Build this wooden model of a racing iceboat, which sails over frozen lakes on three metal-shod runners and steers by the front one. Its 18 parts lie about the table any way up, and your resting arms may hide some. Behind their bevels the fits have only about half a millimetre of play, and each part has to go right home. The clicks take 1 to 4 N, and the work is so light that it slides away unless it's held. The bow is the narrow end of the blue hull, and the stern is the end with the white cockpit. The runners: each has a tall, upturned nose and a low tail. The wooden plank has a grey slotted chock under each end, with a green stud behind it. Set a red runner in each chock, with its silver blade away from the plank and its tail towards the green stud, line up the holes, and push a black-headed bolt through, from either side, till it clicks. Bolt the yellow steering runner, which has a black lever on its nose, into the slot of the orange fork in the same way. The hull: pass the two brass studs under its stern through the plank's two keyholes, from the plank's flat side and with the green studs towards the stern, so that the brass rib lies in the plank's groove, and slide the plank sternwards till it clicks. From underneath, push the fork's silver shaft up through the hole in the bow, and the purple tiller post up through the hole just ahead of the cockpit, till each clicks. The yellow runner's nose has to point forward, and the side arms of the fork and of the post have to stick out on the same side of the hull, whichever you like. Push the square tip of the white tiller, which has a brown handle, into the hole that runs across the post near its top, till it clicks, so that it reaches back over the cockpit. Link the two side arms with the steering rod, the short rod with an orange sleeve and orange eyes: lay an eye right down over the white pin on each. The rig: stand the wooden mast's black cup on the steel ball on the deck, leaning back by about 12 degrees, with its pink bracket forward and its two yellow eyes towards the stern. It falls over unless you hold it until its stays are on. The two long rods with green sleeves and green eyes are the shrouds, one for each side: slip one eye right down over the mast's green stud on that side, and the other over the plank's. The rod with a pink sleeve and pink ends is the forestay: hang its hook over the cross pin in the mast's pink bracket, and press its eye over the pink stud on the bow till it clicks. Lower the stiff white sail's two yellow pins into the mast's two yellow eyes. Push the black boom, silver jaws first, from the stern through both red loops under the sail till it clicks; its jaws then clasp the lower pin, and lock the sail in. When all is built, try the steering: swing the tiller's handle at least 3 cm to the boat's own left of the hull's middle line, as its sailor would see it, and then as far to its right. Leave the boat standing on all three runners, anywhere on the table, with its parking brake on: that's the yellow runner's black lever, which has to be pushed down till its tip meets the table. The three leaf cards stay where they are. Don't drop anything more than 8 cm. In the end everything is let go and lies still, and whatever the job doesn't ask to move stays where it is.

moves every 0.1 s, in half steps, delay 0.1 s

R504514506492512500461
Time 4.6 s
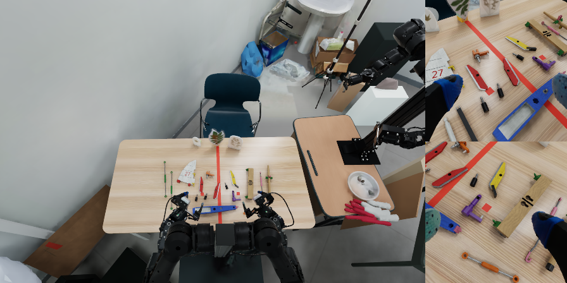C560 R554795331456553573583494555093e582753241 L486787327555532577582495443092e452753234

R507528512484524499461
R503532516484528501475
R501532518484526503494
R501534516484528503500
R503534516482528501500
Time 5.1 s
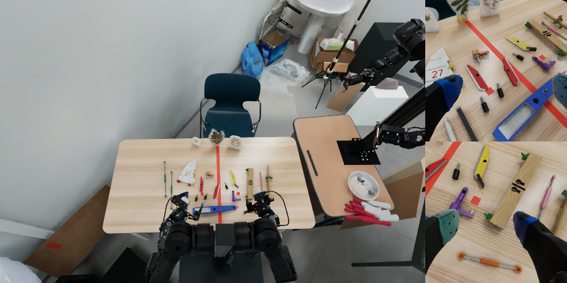C560 R558802336475563574594498534054e577759243 L486787327555532577582495443092e452753234

R501536514482526501500
R501534518484528501500
R501536516482528501500
R501536516482526503500
R501536516482526501500
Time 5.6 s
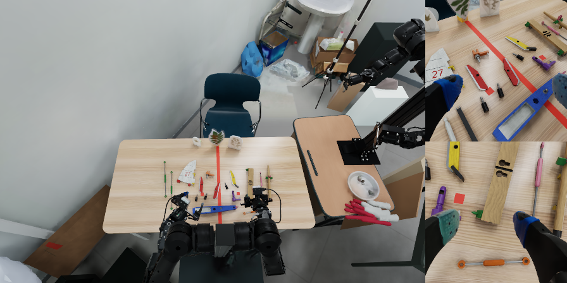C560 R561811340493574567600501509054e569766249 L486787327555532577582495443092e452753234

R501536516482526501500
R493522510490516503500
R493518510496506502500
R496522508496504502500e507504518
R495522510496504502500e509504521
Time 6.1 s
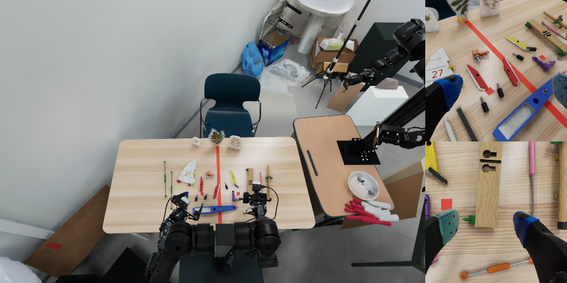C560 R562817344503579561600502494054e565769256 L486787327555532577582495443092e452753234

R496518508496502500500
R496516508
R494516508496502502500
R496516508
R494514506498502502500
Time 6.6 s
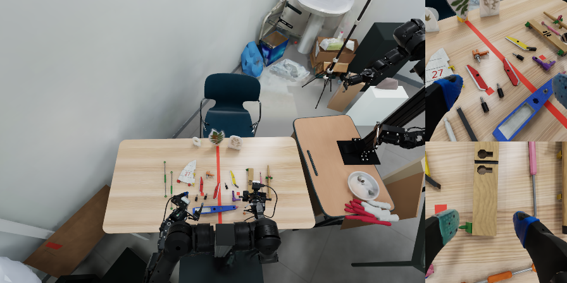C560 R563820346505581559600501491054e566770259 L486787327555532577582495443092e452753234

R492510502
R492506500e506500504
R492504500e508500502
R494504498
R494502500
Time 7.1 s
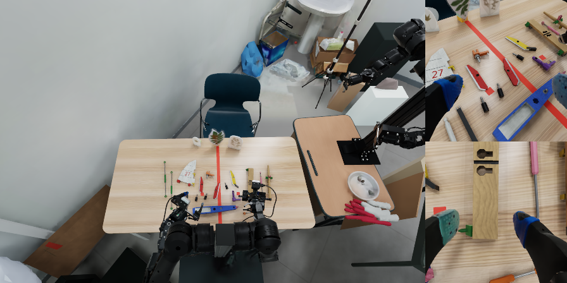C560 R563821346505581559599501490054e566771261 L486787327555532577582495443092e452753234

R494502500
R494502498
R494504498
R494504498
R494504498
R494504498
R494504498
R494504498
R494516506
R493530516
R495534520500502500500
R491536520
R491530516
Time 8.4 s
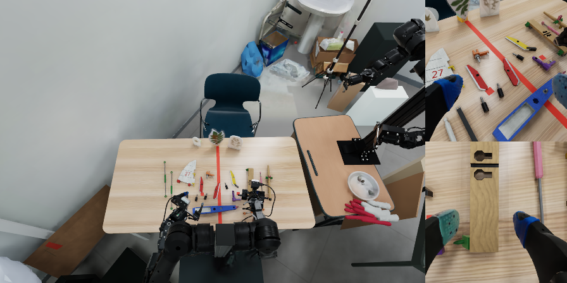C560 R563827350506581559599501489054e565772264 L486787327555532577582495443092e452753234

R495522514
R495514510
R496508508e509500513
R494504504e510498507
hold
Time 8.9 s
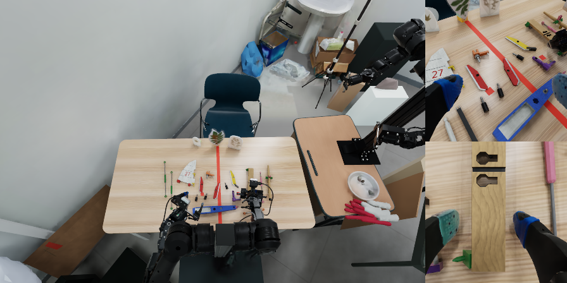C560 R562830352505581559599501489054e565772268 L486787327555532577582495443092e452753234

R498502500500500500460
R498502500500500500460
R498500500500500500460
R498500500498500500469
R498500500498500500469
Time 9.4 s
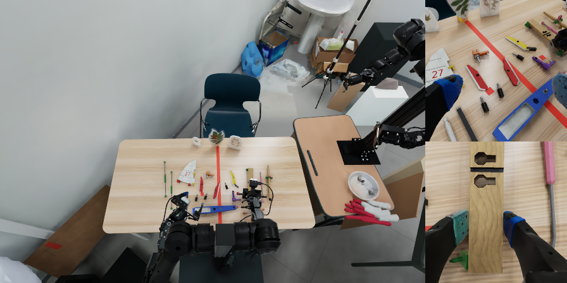C560 R562831352505581559599501489032e565772268 L486787327555532577582495443092e452753234

R498500500500498500469
R498492500
R500486500
R500474502
R500466500
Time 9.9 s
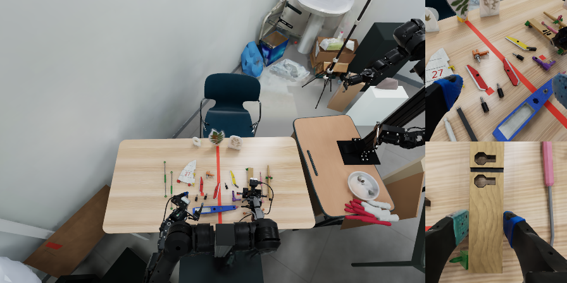C560 R562828353505581558599501490032e566772268 L486787327555532577582495443092e452753234

R500462500
R500464500
R502478502
R504490500
R504496498
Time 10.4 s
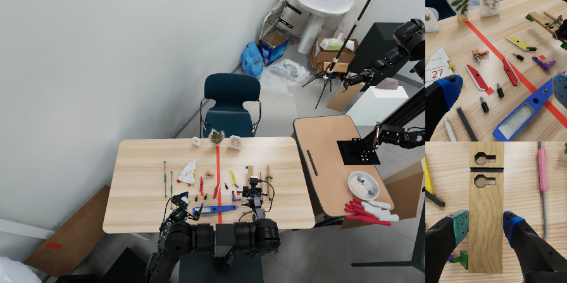C560 R561822353504581559600502491032e567772267 L486787327555532577582495443092e452753234

R504498500
R504498500
R504498500
R504500500
R504500500
R504500498
R504498498
R504498500
R504498500
R504498500
R494478502506496492490 L509502513486498491464
R484458503513490485490 L517502525473494485464
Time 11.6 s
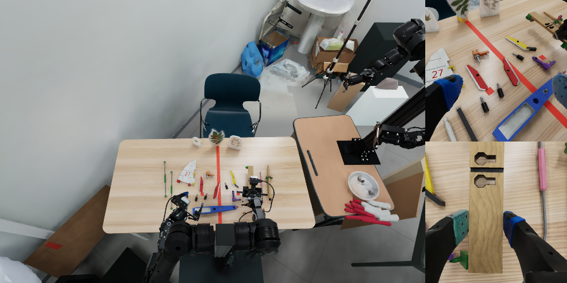C560 R562821353506580559600499491032e567771266 L486788327555535576583490444079e452755235

R466462504517484481490 L524496531473494483477
R458474502519480477490 L524494531473494481495e490526544
R456482502519480477490 L524496531471494480500e489528548
R454482502519480477490 L524496533473496483500
R454482502519480477490 L524496533473496481500
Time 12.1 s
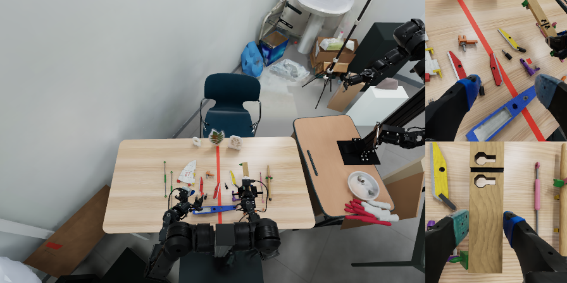C560 R553813354512567573597478504032e567771263 L492788334558545568581462456057e451761245

R452482501519480477490 L522498533471494480500
R454484502519480477490 L522500533469494482500
R454484500517480477490 L522500533471494480500
R456484500517480477490 L522500533471494480500
R454484502519480477490 L522502531469494480500
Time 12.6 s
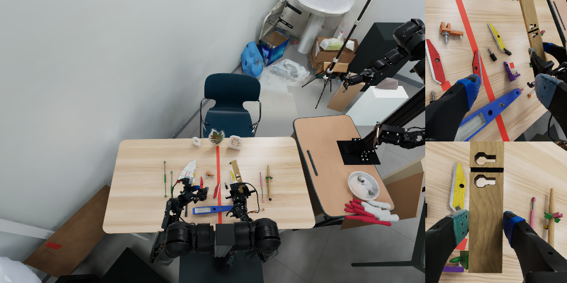C560 R542808354511551586588455515032e566771263 L497789341563553557575439475057e453768259

R456484502519480477490 L522498533469494480500
R454482504519480477490 L522500533469492480500
R456480506519480477490 L522500533469492480500
R454480506519480477490 L524500529469494480500
R456480504521480477490 L524500531469494480500
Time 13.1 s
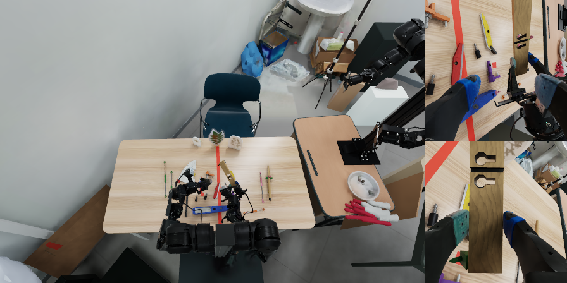C560 R532805354505534594573434520032e565772264 L502789349569556546563423499057e458771272

R456480504519480479490 L522500531471494480500
R472488503511488487490 L515500521483496489500
R480490503508494492490e484502497 L515506513490500495500
R484490503508494492490e484502495 L520512509492500496500
R488492501506494494490 L519512511494500496500e523504513
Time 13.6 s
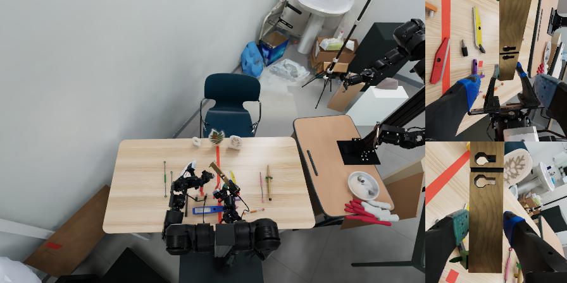C560 R525801355497522597561423519032e563772265 L507790353573556540556418513057e461771280

R492498500504496494490 L516510509
R492496500504496494490 L514506509496500498500
R490496501504498494490 L512506509496498498500
R488494501504496496490 L512506509
R488494501504496496490 L514508509496500498500
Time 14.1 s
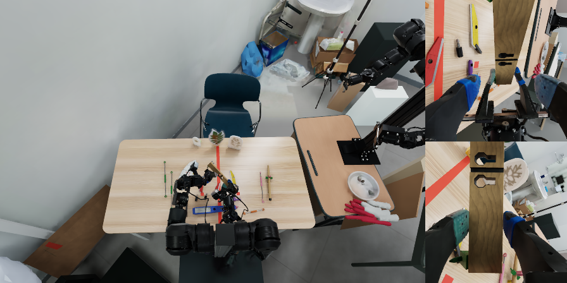C560 R523801355495520598557420519032e562772265 L510792355574555538553417516057e465771283

R492494502 L510506507
R496496502 L504502504
R498496502
R496496502
R498496500
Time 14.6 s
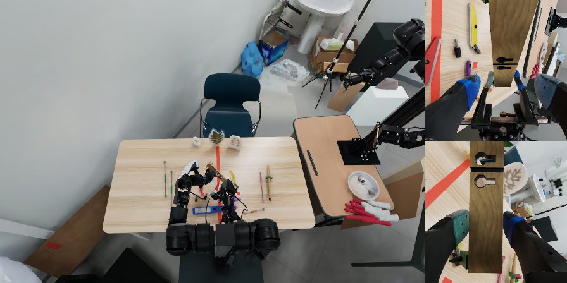C560 R523801355495519598555419519032e562772266 L511793356574555538553417518057e466771284

R498496500
R496496500
hold
R498498500
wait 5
L514508503
L526516507498500498500
L524514503
L516512505
L514510507
L516510503498502500500
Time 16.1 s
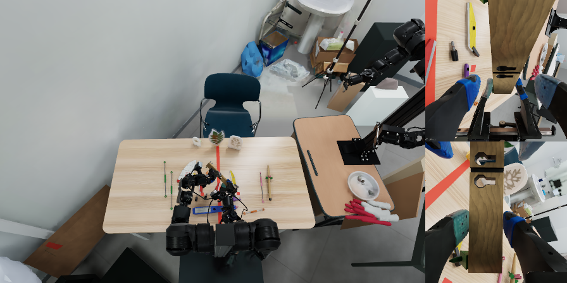C560 R522801355494519598555419519032e562772266 L516796358575555537552417518057e469771285

L514508503
L512508505
L508504502
L506504502
L508506504
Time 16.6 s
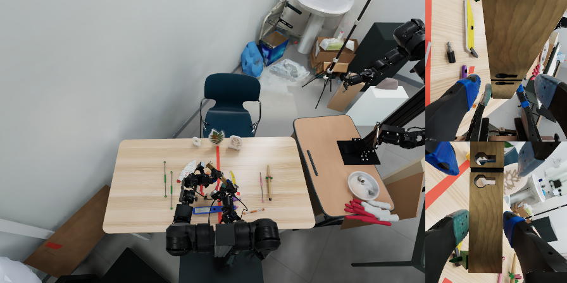C560 R522801355494519598555419519032e562772266 L519798358575556536553417519057e470771287

L508504502
L504502500
Le490498501
L500500500500500498460e490498501
L496502500500502500460
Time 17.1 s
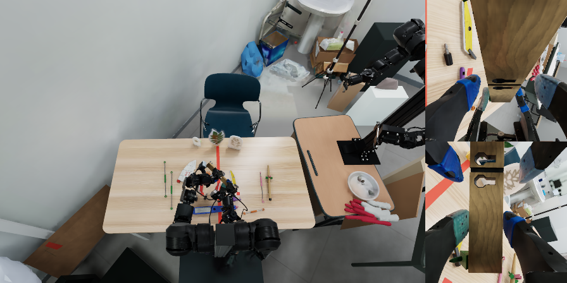C560 R522801355494519598555419519032e562772266 L520798359575555536552417518043e471771287

L496502500500500500460
L496500500500500500469
L496500500500500500469
L496500500500500500469
hold
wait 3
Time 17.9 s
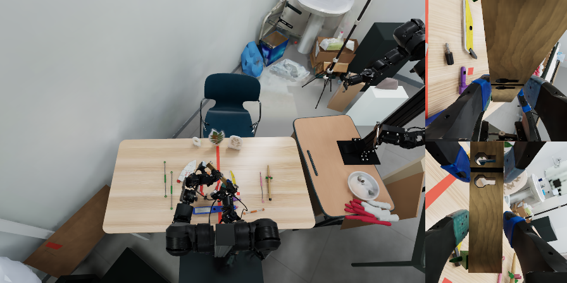C560 R522801355495519598555419518032e562772266 L520799359575555536552417519032e470771287

hold
R500500500500500500522
R500500500500500500522
R500500500500500500518
hold
hold
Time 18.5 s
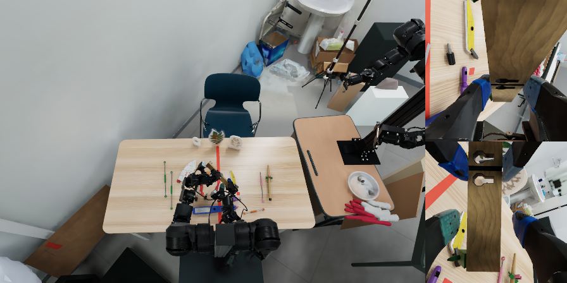C560 R522801355494519598555419518052e563772265 L519799359575555536552417519032e470771287

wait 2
R507490472500498500500
R515482445
R517484439500496500500
R534476468500486500500
R552464493500478498500
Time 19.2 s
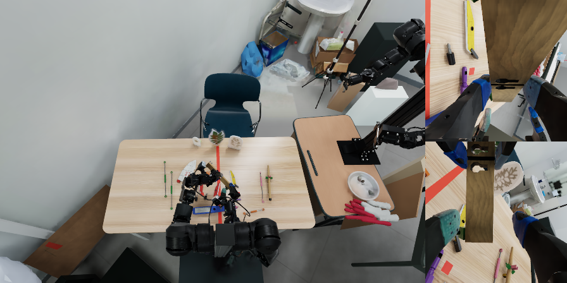C560 R525797347491518598555419520052e568769259 L519799359575555536552417519032e470771287

R562456503500476496500e579462486
R560452505502474498500e579452490 L502490496508504498490
R562456501500472500500 L502482492518508499490
R550466503500478498500 L500482492516508501490
R548464503500474498500 L497498490520510499490
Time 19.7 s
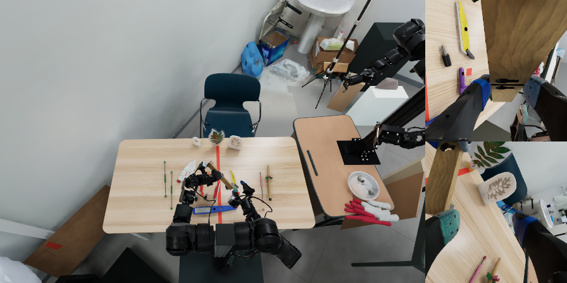C560 R540787346468519593548418533052e590757258 L520796358577552537552415510032e469771286

R552460499498466500500 L499506486530514500490
R544472502500480496500 L497512488518510499490
R534476498498478500500 L499510486520510499490
R536472492494468506500 L501508486530514500490
R552468497496464500500 L499514478530516500490
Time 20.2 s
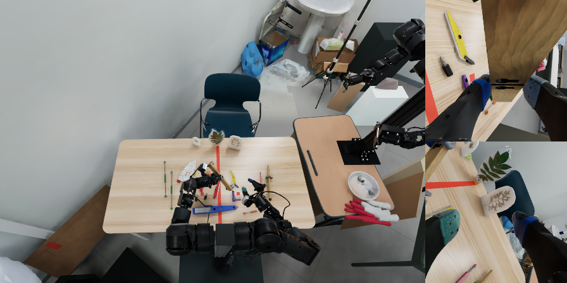C560 R549779344444519580540421547052e602742263 L521796355582541540551415483032e467772282

R544474494494464502500 L499514478530518500490
R537480490492466504500 L497514478532516500490
R533482490490466505500 L499514478532516500490
R523486487490468507500 L499514476532516500490
R515488489489470509500 L499512478532516500490
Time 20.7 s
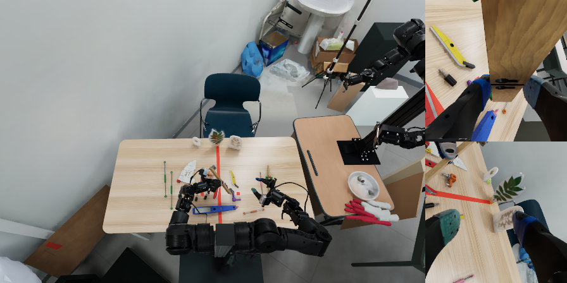C560 R557773340420521556526428564052e607732269 L521798350588528537545425451032e463771279

R501498480487470513500 L499510476532518500490
R495500480487472515500 L499510476532518500490
R481508475485472517500 L499508476532516500490e395446551
R473512473485472519500 L495514472532520504490
R460522468483474521500 L500510470534522502490
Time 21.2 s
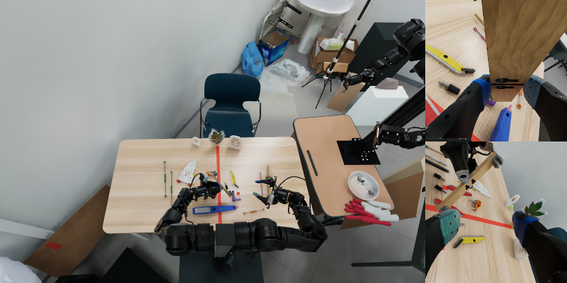C560 R554774332405515529515440579052e605739272 L522799345593515532535443426032e452766284

R450526465483478521500 L498512468534522504490
R444530465483482521500 L493510474530518504490
R444530467485484521500 L495504482526514501490
R449528471487486517500 L497502488520510499490
R447528471489490515500 L499502488520508499490
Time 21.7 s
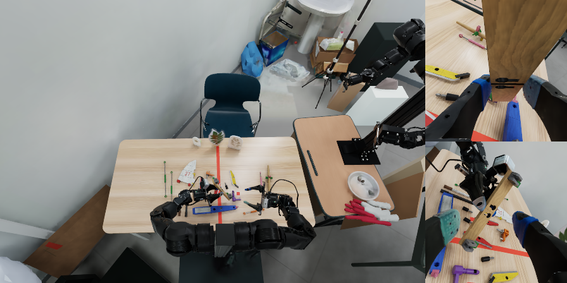C560 R541780324401500512510454588052e599750275 L522800339597509521523466409032e447759292

R445530471489492515500 L501498486522510499490
R440534469487490517500 L501498486522510499490
R463520482491494512500 L500500492512506501490
R456512490496498506500 L500498492514506499490
R442510493498498504500e484516507 L501496488522510499490e506508494
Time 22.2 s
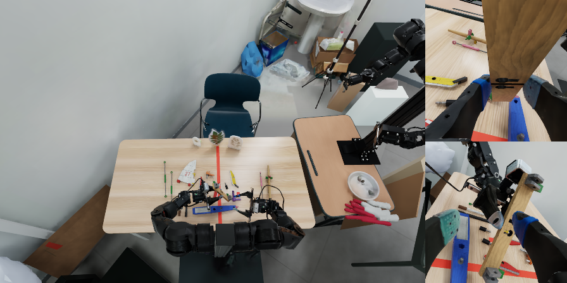C560 R530786318401491507510463592052e592758276 L522800335599506514515481403032e448760293

R430508490498498508500e478520509 L501498486522510499490e506508494
R460502494 L500496496510502497490
R486498497 L501498488516508497490
L501496478528514497490
L501498474532516500490
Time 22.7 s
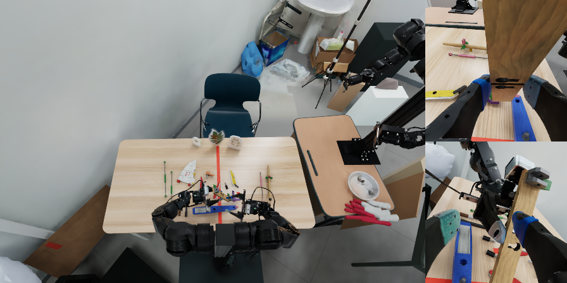C560 R521788317401487506510464593052e589760277 L522800331600503507507497400032e448760292

L501494476534516498490
L499494476532516498490e502506492
L501494478528514499490e503510488
L503490488520508495490
L505492488514506497490
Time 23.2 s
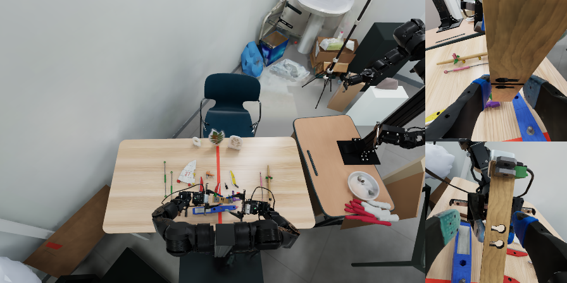C560 R521787317401487506510464593052e589760277 L523799324600503493492526404032e449761292

L507496490512506499490
L509494488512506499490
L511494489512506499490e505508490
L511494489510506499490e507510488
Re506494508 L506492496504502496490
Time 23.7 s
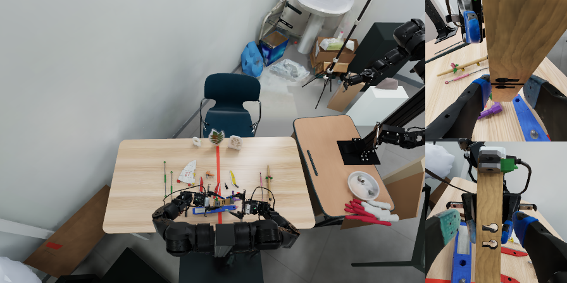C560 R521787317401487506510464593052e589760277 L524799322599505488488535407032e449761291

Re506494508 L502494498
hold
hold
hold
hold
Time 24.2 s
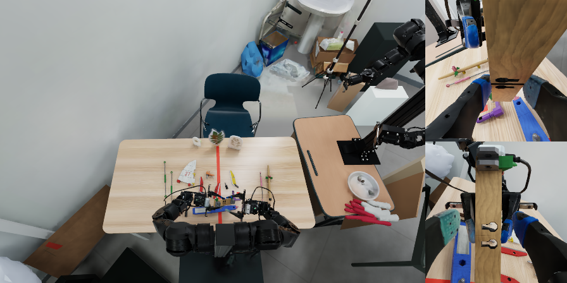C560 R521787317401487506510464593052e590760278 L525798322599503488488537408032e449762291

hold
R486498501
R474496503
R474494501500500504500
R476494499
R478498499
R480496499
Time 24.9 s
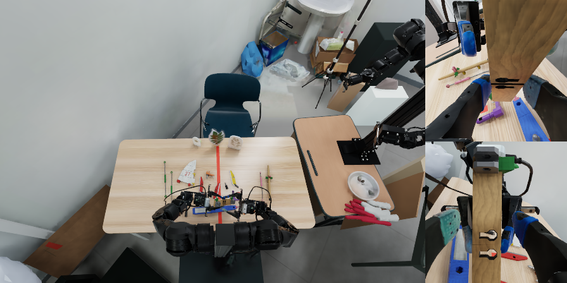C560 R516787317401487507511463592052e588761278 L525798322599503488488537408032e449762291

R482496499500500504500
R484496499
R484496501
R484498501
R488496499
